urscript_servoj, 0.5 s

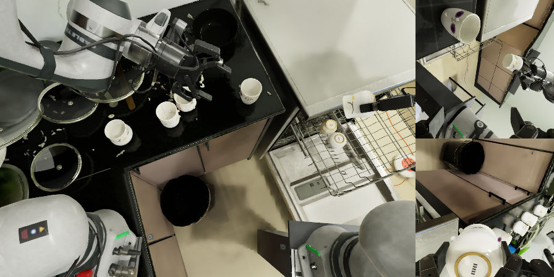R joints -45 13 9 -139 43 112 88, 378 -380 131, 5 78 -63, -43 58 69, 72. L joints 23 10 -35 -141 -71 115 25, 382 7 201, -21 -87 -44, 39 -49 78, 89. Camera 66 -2 718, 32 6 -94, 7 -100 -4
servoj([-0.7768, 0.2242, 0.1537, -2.4292, 0.7591, 1.9564, 1.5433]) # right
rq_move(48) # right
servoj([0.3957, 0.1724, -0.6041, -2.4623, -1.2308, 2.0089, 0.4389]) # left
rq_move(0) # left

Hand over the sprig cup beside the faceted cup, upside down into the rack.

servoj([-0.5839, 0.2722, 0.0068, -2.5267, 0.1223, 2.6393, 2.0193]) # right
rq_move(164) # right
servoj([0.4600, -0.2229, -0.5509, -2.6410, -0.6522, 2.0781, 0.2272]) # left
